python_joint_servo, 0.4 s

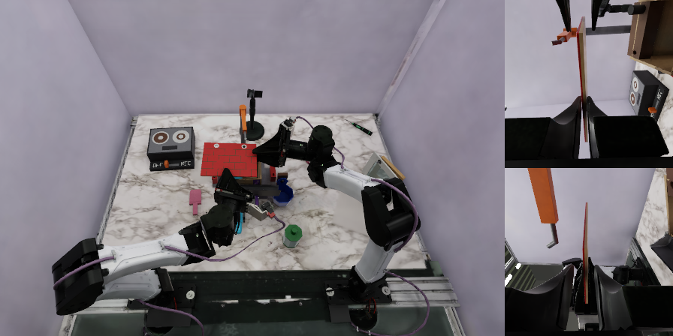R joints 21 102 62 44 -58 93, 349 9 282, 19 98 4, 1 4 -100, 26. L joints -65 66 34 32 -50 91, 272 94 283, 97 -25 -1, 0 3 -100, 5. Camera -158 45 954, 56 -2 -83, -2 -100 2
right.servo_j([0.375, 1.781, 1.087, 0.769, -1.005, 1.619])
right.gripper.move(0.026)
left.servo_j([-1.133, 1.152, 0.589, 0.551, -0.871, 1.590])
left.gripper.move(0.005)

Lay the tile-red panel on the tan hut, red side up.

right.servo_j([0.388, 1.790, 1.088, 0.761, -1.001, 1.612])
right.gripper.move(0.027)
left.gripper.move(0.000)
